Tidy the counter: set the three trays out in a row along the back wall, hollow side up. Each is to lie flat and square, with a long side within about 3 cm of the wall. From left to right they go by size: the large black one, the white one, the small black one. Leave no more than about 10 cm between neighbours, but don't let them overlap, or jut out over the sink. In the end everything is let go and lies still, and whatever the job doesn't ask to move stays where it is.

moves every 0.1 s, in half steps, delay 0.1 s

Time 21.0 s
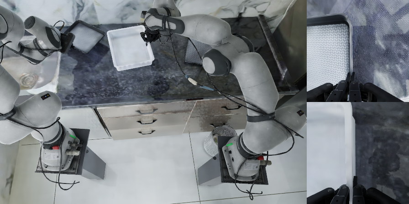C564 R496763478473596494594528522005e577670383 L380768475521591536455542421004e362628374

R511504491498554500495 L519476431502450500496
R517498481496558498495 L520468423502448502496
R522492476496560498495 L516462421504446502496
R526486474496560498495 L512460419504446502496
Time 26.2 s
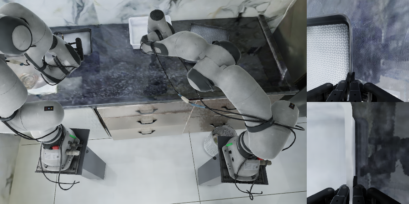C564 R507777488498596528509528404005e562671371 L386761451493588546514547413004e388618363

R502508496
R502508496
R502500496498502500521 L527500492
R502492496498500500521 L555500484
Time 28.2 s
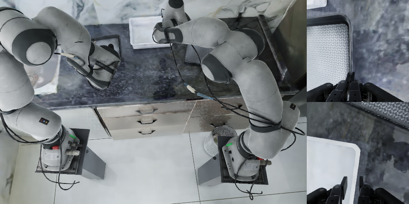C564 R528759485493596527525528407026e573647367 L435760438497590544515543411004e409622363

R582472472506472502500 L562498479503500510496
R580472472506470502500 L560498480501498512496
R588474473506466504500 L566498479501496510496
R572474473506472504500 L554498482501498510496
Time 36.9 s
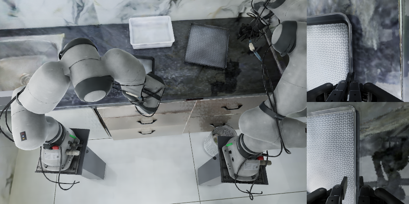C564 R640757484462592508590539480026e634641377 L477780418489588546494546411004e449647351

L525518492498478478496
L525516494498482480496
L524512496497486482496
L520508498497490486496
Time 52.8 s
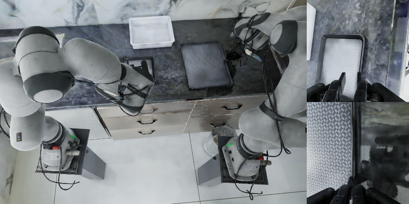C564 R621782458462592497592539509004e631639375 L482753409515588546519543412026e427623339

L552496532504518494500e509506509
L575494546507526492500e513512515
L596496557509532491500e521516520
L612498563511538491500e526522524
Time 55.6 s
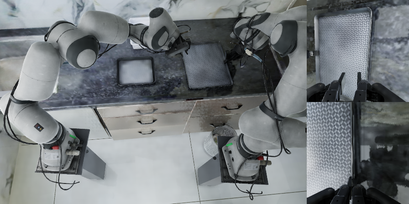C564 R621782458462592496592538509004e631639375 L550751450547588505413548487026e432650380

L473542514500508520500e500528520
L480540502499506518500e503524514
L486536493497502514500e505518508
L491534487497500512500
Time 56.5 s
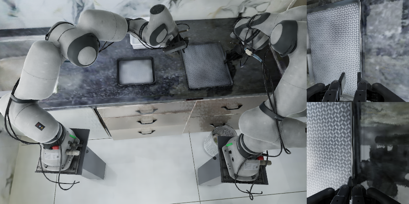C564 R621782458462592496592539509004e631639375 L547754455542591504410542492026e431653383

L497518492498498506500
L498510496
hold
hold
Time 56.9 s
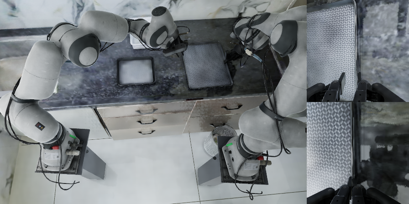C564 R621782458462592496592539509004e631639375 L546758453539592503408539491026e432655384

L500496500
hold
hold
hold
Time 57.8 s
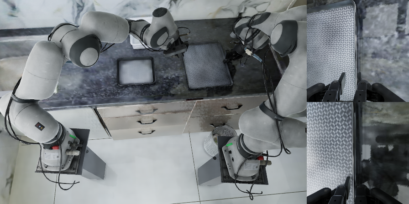C564 R621781458461592495592539509018e631638375 L546760452538592502408538491026e433656384

R524448504 L532576498
R530432502 L531560508504496496500
R534424501 L529544512506496494500
R538414501 L527536518506496494500
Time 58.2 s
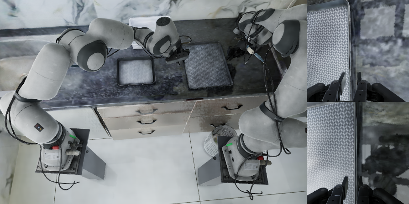C564 R624773459461592495591540510022e631635372 L549772448537593501407536490026e437663384

R542406501 L523530518506496494500
R544404501 L523530518506496494500
R544404499 L521528516506496494500
R544406499 L519524515504498494500
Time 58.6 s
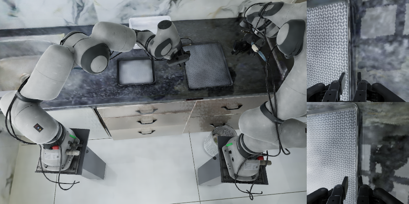C564 R629760460461592495591539510022e631631367 L551776449537593502408537490026e439667385

R544408501 L519522515504498494500
R544410503 L517518515504498496500
R542418503 L515514515506498496500
R536428503 L513512513506498496500
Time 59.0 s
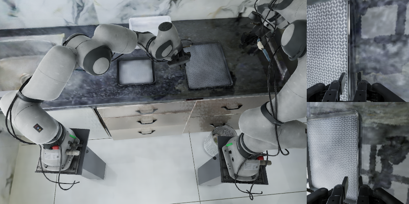C564 R635746460461592495591539510022e631627362 L552779449537593502408537490026e440670385

R532442504 L511510513504498496500
R526454504 L511508513504498496500
R522466504 L509506513504498496500
R520474504 L509506513504498496500
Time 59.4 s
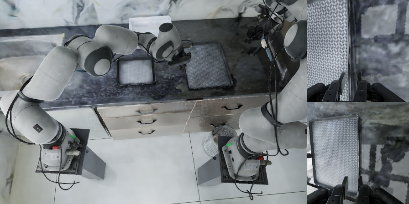C564 R639736460461592495591539510022e631625359 L553780449537593502408537490026e440671385

R516480503 L507506511
R512488505 L507508511
R510494505 L507510509
R508498503 L508510507
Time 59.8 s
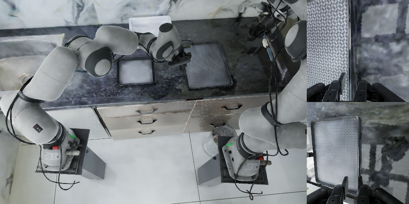C564 R640733460461592495591540510022e632624358 L553780450537593503408537490026e441672385

R508500503 L508508507
R508502503 L508508507
R506500502 L508506507
R504500504 L508508507
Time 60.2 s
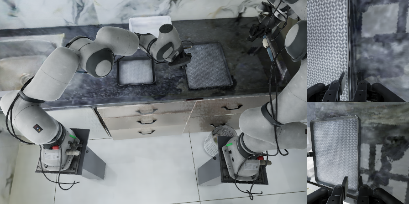C564 R641733460461592495592539509022e632624358 L554782450538593503408538490026e441673385

R502500504 L508508507
R500500506 L506508506
R500502506 L506510504
R500502506 L504512504
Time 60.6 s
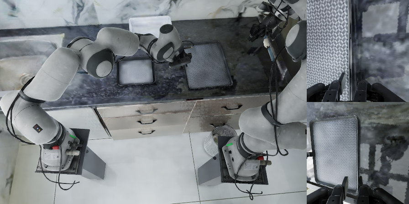C564 R641733460462592495592539509022e632624358 L555782450538592503408538490026e442674385

R500504504 L504514504
R500504502 L502514502
L500514502
L500514502
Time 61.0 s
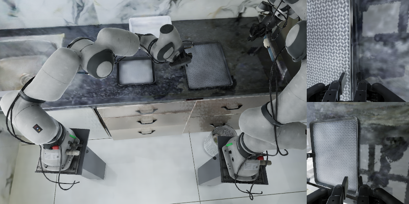C564 R641733461462592496592538509022e632624358 L555782451538592504408538490026e442675385

R500504498 L500514502
R500504498 L500514502
R500504498 L498514502
R500504498 L498514500
L496514500
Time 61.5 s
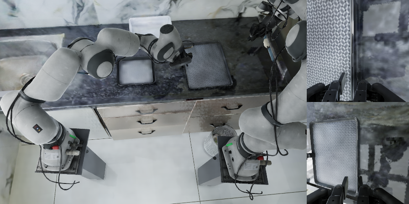C564 R641733461462592496592538509022e632624358 L556782451539592504408539490026e442675385

L496514500
L496514500
L496514500500500500474
L496514500500500500474
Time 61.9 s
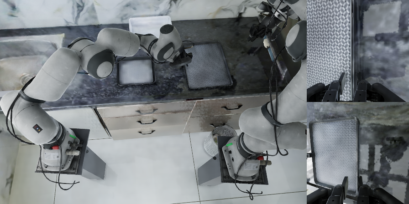C564 R641733460462592496592538509022e632624358 L556782451539592504408539490025e442675385

L496514500500500500477
L498510498500500500487
L498508498
L498508498
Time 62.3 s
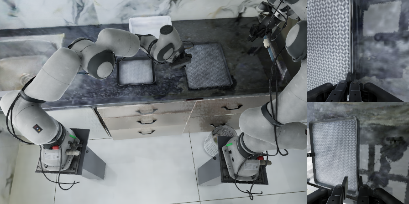C564 R641733460462592496592538509022e632624358 L555783451539592504408539490005e442674385

L498508498
L498508498
L498508498
L498508498
L498508498
L498484498
L498462498
L498426498500500498496
L498388498
L498352498500500496496
L494326494
L489352487
L481390483
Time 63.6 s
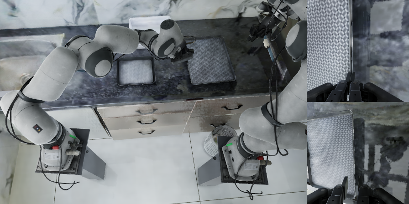C564 R641733460462592496592538509022e632624358 L558771453541591507409541490005e441670384

L479430480494502500496
L479454480494502500496
L483462483494502498496
L487458485494502498496
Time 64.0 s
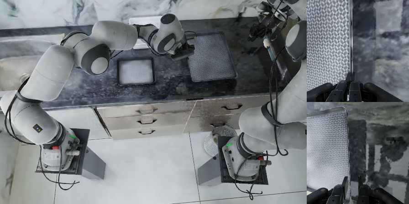C564 R641733460462592496592538509022e632624358 L556765453540592507409540490005e439665383

L493454487
L495456488
L499468490
L499484492
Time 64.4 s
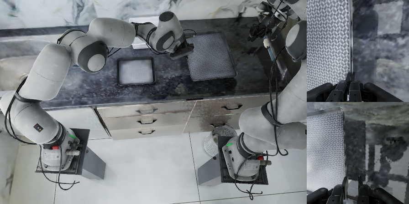C564 R641733460462592496592538509022e632624358 L555761452541591505409541489005e438662383

L500498494
L502508500
L504510504
L506508506
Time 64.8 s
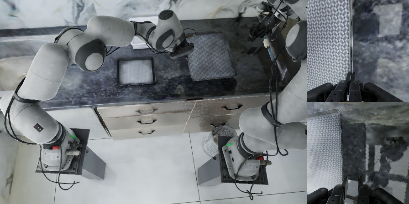C564 R641733460462592496592538509022e632624358 L555759450540591504409541490005e437659382

L507504509
L507504509
L508504507
L508504507
L508502507
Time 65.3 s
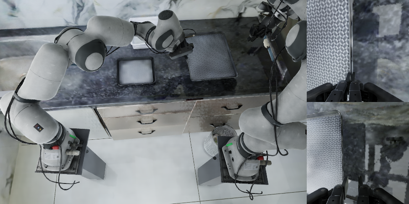C564 R641733460462592496592538509022e632624358 L554759450540591504409540490005e437659383

L508500507
L508500505
L506500502
L506500500
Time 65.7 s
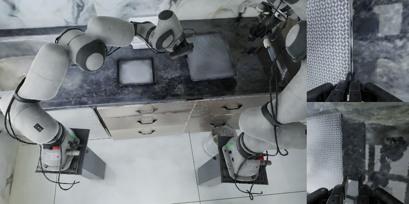C564 R641733460462592496592538509022e632624358 L555760451541591504409541490005e437660383

L504500498
L504498498
L502498496
hold
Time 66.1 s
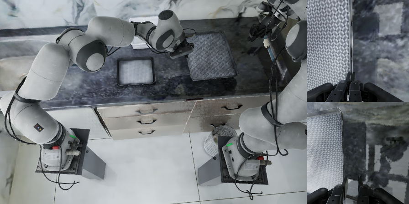C564 R641733460462592496592538509022e632624358 L555760451541591504409541490005e437661383

hold
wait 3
L474490504500490500496
L451480508500480500496
L421476510500468500496
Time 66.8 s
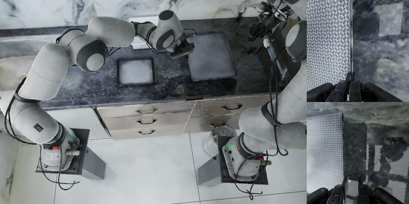C564 R642733460462592496592538509022e632624358 L555759451541591504410542489005e437660383

L393474510500460502496
L379472505500458504496
L368476498500458504496
L364478494498456504496
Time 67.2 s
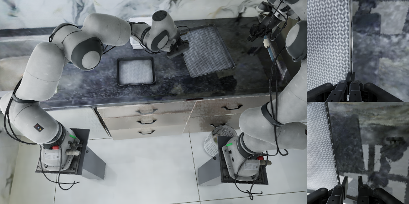C564 R642733460462592496592538509022e632624358 L546758455541590511413543476005e434653381

L366482490498458504496
L366484490498456504496
L368486490500456502496
L374486490500458502496
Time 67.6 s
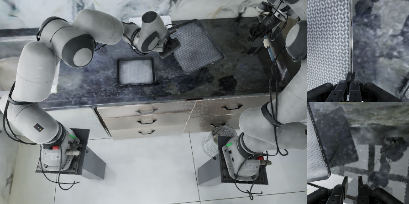C564 R642733460462592496592538509022e632624358 L531757457537591518418541459005e429644377

R480502494500496498500 L377486489500458502496
R463506487500490496500 L377484489500456502496
R447510482500486494500 L380484489500456500496
R428514472503480490500 L383482487500458500496
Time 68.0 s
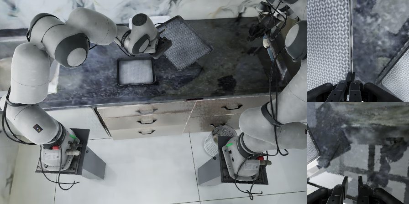C564 R640733461462592495592538511022e631624358 L516757459532592524427540445005e426637373

R415518461503476486500 L387482487500458498496
R407516453503474484500 L387484487500460498496
R427508454503480486500 L411484485500468498496
R429506452503480486500 L411484485500468498496
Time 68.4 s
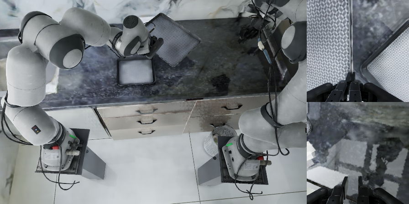C564 R627737459467594492591534522022e627623357 L502757460527592530438540432005e424632368

R432508451505480486500 L411484485500466498496
R422510448505478484500 L403484489500462498496
R437508453503482486500 L419484488500470498496
R431508453505482486500 L415484487502470498496
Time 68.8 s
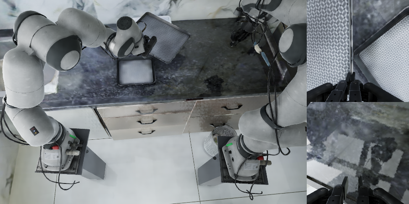C564 R615738455473596490589529534022e623621354 L489757461521592533450540423005e422629365

R431510453505482486500 L413484487502468498496
R422512450505480484500 L403486489502464498496
R437508455505484486500 L419486486500472498496
R433508455505484486500 L417486488500472498496
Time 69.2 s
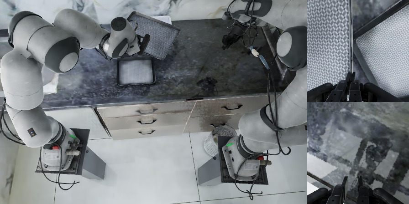C564 R605740451478597489587524544022e620619352 L480757462516592536461540417005e422627362

R433508455507482486500 L413486489502470498496
R425510452507480485500 L404486491502466498496
R441508459507486486500 L421486488502474498496
R437508457507486486500 L421488486500472498496
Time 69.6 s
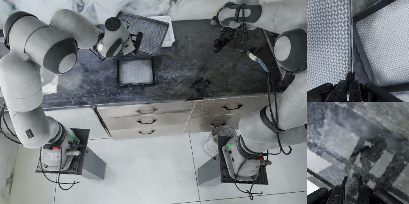C564 R594742447484598490582519554022e616618350 L469756463511592538473540412005e421626360

R435508459509484487500 L417488486500470498496
R425510456509480487500 L407488487502466498496
R441506461509486489500 L423490486500474498496
R437508459509484489500 L423490486500472498496
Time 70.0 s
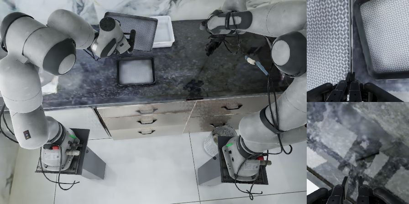C564 R583744444489599491577514563022e613618348 L458756464505592540486540409005e420624357

R437508459511484487500 L419490486500470498496
R427510456511480487500 L409490487500466498496
R443506462509486489500 L425492484500474498496
R439506461509484489500 L421494484498480498496
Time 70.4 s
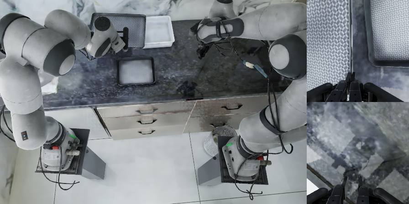C564 R572746440494600494570508571022e610618347 L447755465499591541499541409005e420624356

R437508463511484489500 L415496485498486498496
R427510462513480489500 L403494487498488496496
R440510465511486491500 L419494486498492496496
R436512465511484493500 L421506490
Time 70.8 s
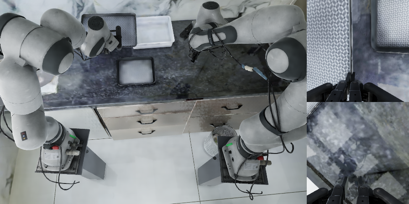C564 R561747436499600498562502578022e607618347 L436756466495592540506540409005e418623356

R434514467511484493500 L422516494
R424518466513480491500 L418528498
R438516471511486493500 L434524497
R432520471510484495500 L450536498
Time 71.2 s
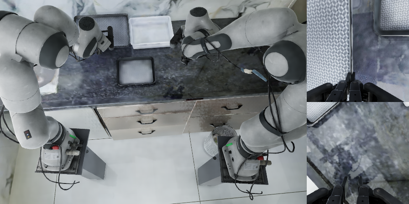C564 R551749432502600503553496584022e604618346 L425759467495592539508540409005e414623360

R430520473510484495500 L468550502
R422522470513480493500 L478566504
R436520475510486495500 L482560503
R428518474510484497500 L483558507
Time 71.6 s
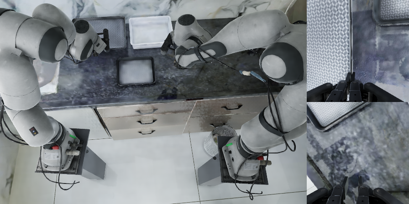C564 R541751427505600508544491589022e601619347 L420765467497592539508539408005e412624365

R421518478510484497500 L487550511
R411518477512480497500 L491548515
R427516482510486497500 L491536513
R421518482510484497500 L491532513
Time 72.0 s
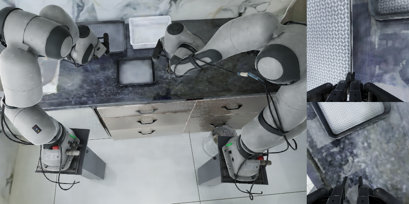C564 R530753423505599514534485593022e598620348 L419773467496592539508539408005e413629371

R419518482510484497500 L491528511
R409518481512480499500 L493528510
R423516482510486499500 L493520508
R421518482510484499500 L494518506
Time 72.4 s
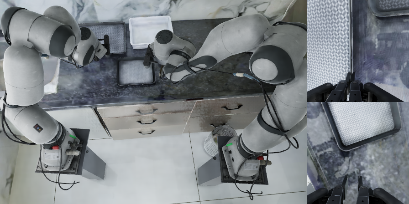C564 R519755420506598519523480595022e593622349 L419777469496592539507539408005e414632375

R417518482512482499500 L494516506
R407520479512480499500 L494516506
R425518484510486501500 L492514505
R421518482510486501500 L492512505
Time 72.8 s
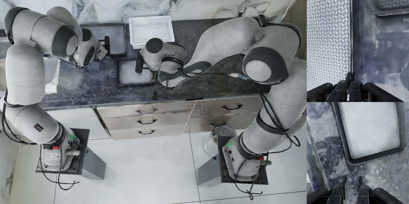C564 R508757416504597525512475596022e589625351 L419779469496592539507539408005e414633377

R419518486512484501500 L492512503
R411518483514480501500 L492510503
R425518486512484501500 L494508502
R431518487510486503500 L494506502
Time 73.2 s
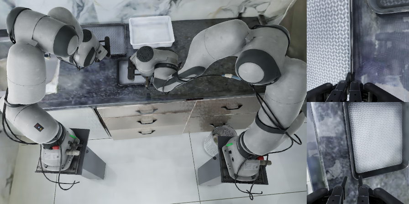C564 R497758413502595530502470595022e584628352 L419781470496592539507539408005e415635378

R438516491510490503500 L494504502
R444514496510490503500 L492504501
R448512496508492503500 L492504501
R454510497506494502500 L492504501
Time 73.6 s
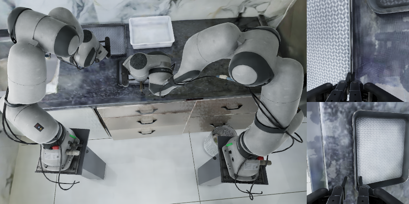C564 R489760410499594534495467594022e579630353 L419782470496592539507539408005e415635379

R462510497506496502500 L492502501
R468508500506496502500 L492502501
R472508500506498502500 L494502500
R474508500506498502500 L494502500
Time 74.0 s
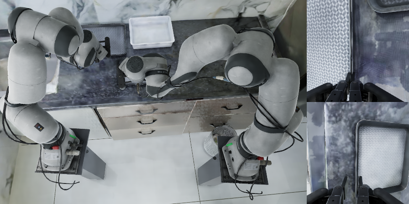C564 R484761409498594535491465593022e577632353 L419782470496592539507539408005e415635379

R480506500 L494502500
R484506501 L494504498
R490504503 L496504498
R492502503 L498504496
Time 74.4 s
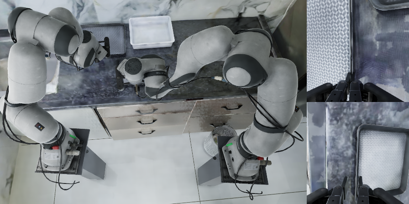C564 R482762408497593536489464593022e576633353 L418782471497592540507540409005e414636380

R494502504 L500506496
R494502502 L500506496
R494504502 L500506496
R494504500 L500506496
